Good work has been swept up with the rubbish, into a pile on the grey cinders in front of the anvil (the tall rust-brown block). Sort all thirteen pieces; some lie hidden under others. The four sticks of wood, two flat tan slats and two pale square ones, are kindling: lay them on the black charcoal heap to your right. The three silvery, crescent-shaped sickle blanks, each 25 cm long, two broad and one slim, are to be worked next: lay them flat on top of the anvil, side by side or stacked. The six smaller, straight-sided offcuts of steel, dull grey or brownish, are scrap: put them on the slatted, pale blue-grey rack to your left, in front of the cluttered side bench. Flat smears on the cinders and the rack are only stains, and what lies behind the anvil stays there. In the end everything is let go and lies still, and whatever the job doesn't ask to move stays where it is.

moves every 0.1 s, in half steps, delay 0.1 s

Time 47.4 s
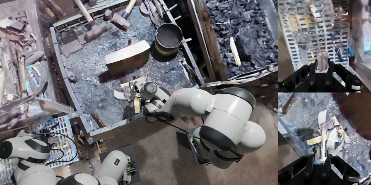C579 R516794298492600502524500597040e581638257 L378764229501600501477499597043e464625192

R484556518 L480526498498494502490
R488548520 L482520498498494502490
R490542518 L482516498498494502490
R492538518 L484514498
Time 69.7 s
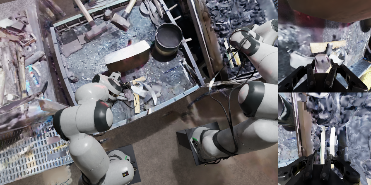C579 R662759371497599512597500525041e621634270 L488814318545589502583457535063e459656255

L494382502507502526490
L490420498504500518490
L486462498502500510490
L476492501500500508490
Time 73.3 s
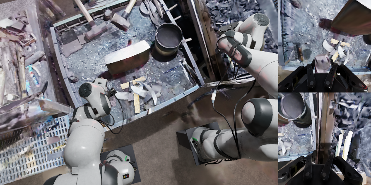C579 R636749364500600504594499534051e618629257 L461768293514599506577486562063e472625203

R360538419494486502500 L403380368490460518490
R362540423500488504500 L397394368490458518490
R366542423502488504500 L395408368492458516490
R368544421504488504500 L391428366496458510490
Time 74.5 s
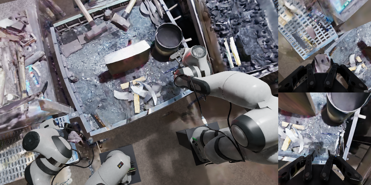C579 R574772338496600505584500554051e607628253 L410745235500600499525501597063e495633164

R373572437500492506500 L325512438490464492490
R377570439500492506500 L309522462482466488490
R379570443500492506500 L295532477478466484490
R389568450500494504500 L290540489478466482490
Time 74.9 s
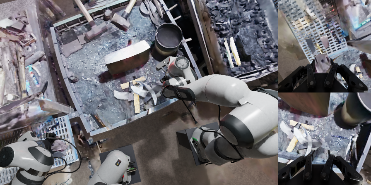C579 R554782329494600506580502560051e598631258 L390744224502600498506501600063e485628175

R397568458500496504500 L292544497480466482490
R411570468500496504500 L308544502484466482490
R421574474500496504500 L326538504486468482490
R442572483 L354540505490470482490
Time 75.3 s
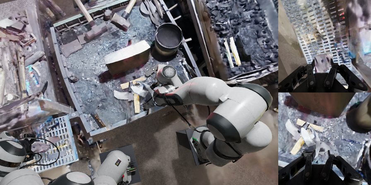C579 R539791322491599507576502565051e589637263 L362750220508599489490511599063e458626194

R456570489 L374544507492472482490
R472562495 L408550508496478486490
R480554498 L434556509500486490490
R488544500 L462554513502492492490
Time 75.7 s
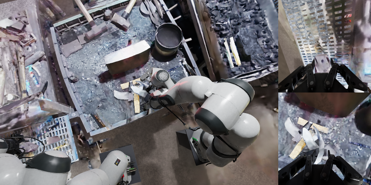C579 R532801320491599506575503566051e582643268 L345756219514598485479518596063e439632206

R492536500 L482548514504494494490
R494528500 L488538516506496496490
R496522498 L490530516506498498490
R498518498 L490524516506498498490
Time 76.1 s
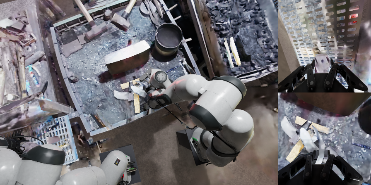C579 R531806321491599506575503566051e579647271 L343763219517597484478520595063e433636210

R498516496 L490522516506498498490
R500510496 L490518516508498498490
R500506496 L490514518508498498490
R500504496 L490512516508498498490
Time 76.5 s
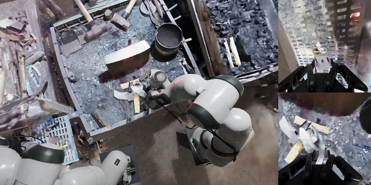C579 R530808321491599506575503566051e578648272 L342764219517597483477520595063e432637211

R500502496 L490510516506498498490
R502502496 L490510516506498498490
R502502496 L490510516506500498490
R502502498 L490510514
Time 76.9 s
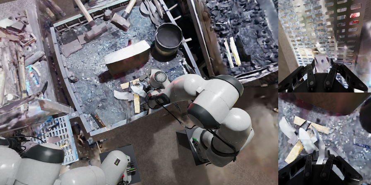C579 R530808321490599506576503565051e578648272 L342765219517597485476519595063e432637211

L494508510
L496504504
hold
hold
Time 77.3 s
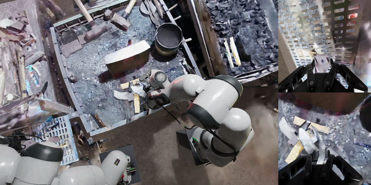C579 R530809320490599506577504564051e577649272 L341766221518597486477518596063e430638212

L504496500
L504496500
L506496500
L506496500
L506496500
L506496500
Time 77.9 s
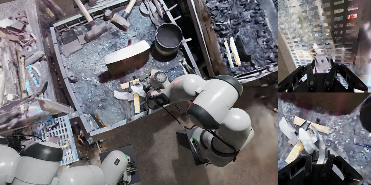C579 R530809320490599506576504564051e577649272 L341766221518597486477518596063e430639212

L506496500
L506496500
L506496500
L506496500
L504496500
L504498500
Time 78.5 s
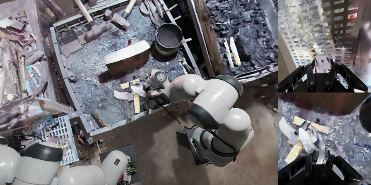C579 R530809320490599506576503565051e577649272 L341766221518597486477518596063e430638212

hold
hold
hold
hold
hold
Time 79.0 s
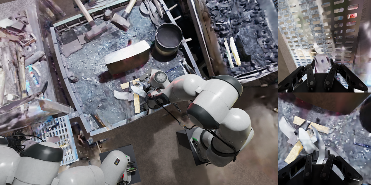C579 R531809320490599506576503565051e577649272 L341766221518597486477518596063e430638211

hold
hold
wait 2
R498504498 L498500500500500502518
R498510500 L498500500500500502518
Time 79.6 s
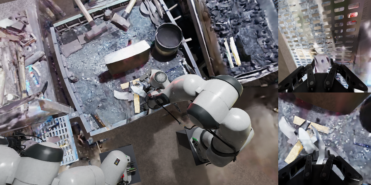C579 R531809320490599506576503565051e577649272 L342766221519597486477518596063e431638211

R496516500 L498500500500500502518
R496522500 L498502500500500502513
R494528502 L500508498
R492530502 L502514498
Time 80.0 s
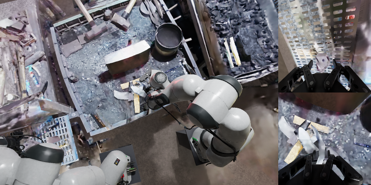C579 R531809320490599506576503565051e577649273 L341764221517598487477517596081e431637211

R490532504 L502516498
R488532506 L498512498
R484532508 L494510500
R484526508 L492506500
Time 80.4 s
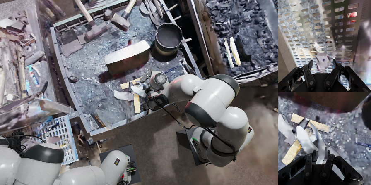C579 R531812319491599506576503565051e576651274 L342765221518598487477517596081e432637211

R482526510 L492506500
R482526510 L494504500
R484528510 L494504500
R484526508 L494502500
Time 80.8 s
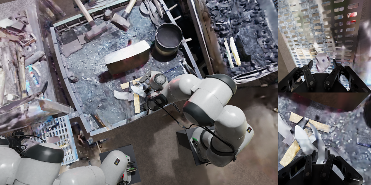C579 R531814320491599506576503565051e574653275 L342766221518598487477517596081e431638211

R484524508 L494500500
R484522508 L494498500
R484520508 L496498498
R484520508 L498498498
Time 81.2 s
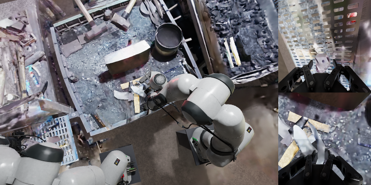C579 R531816320491599506576503565051e574654276 L341766221517598487478517596081e431638211

R484520506
R500500500 L500500500
R500500500
hold
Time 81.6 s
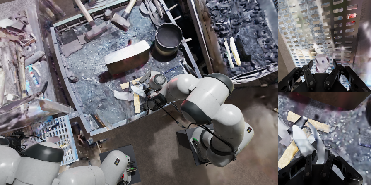C579 R531817320491599507576503565051e573655276 L341766221517598487477517596081e431638211

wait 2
R494502502
R490502504
R486504504
R486506504
R486508506
R486510506
R486512506
R486514506
R486518506
R486520506
R486522506
R484522506
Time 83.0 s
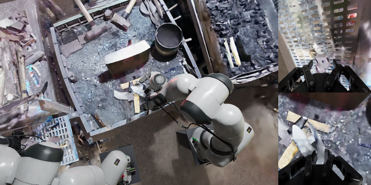C579 R531817320491599507576503565051e573655276 L341766221518597486477517596081e431638211

R484522506
R484520506
R484516506
R484514506
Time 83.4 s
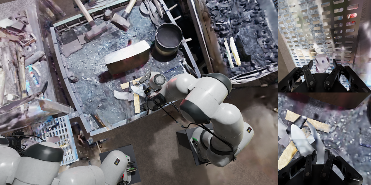C579 R531819320491599506576503565051e573656277 L341766221518597486477517596081e431638211

R484514506
R486512506
R490510504
R496508502
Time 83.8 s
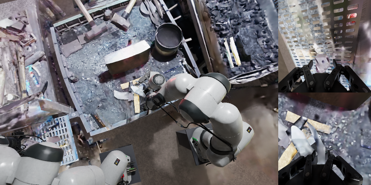C579 R529819321491599507576503565051e572657277 L341766221518597486477517596081e431638211

R500500500
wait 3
R500500500500500500460
R500500500500500500460
R500500500500500500460
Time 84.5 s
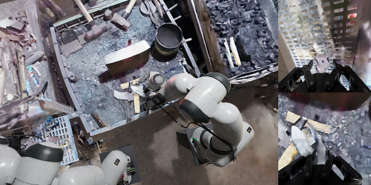C579 R529819321490599507576503565041e572657278 L341766221518597486477517596081e431638211

R504498496500500498468
R504496494500500498468
R504498494500500498468
R504498494
